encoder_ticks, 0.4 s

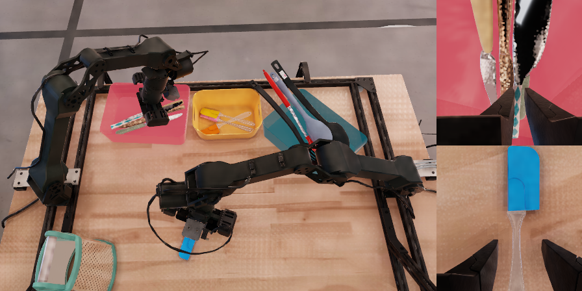R joints 7 148 129 -60 -9 -63, -89 75 32, -18 18 -97, 34 93 11, 34. L joints 42 127 95 -80 -11 20, 247 236 54, -10 38 -92, -94 -33 -3, 7. Camera -291 3 902, 45 1 -90, -2 -100 -2
2128,3734,3519,1364,1941,1330,34,2530,3498,3133,1143,1924,2277,7

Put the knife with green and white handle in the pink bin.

2132,3760,3520,1390,1941,1332,28,2533,3531,3127,1167,1926,2277,24
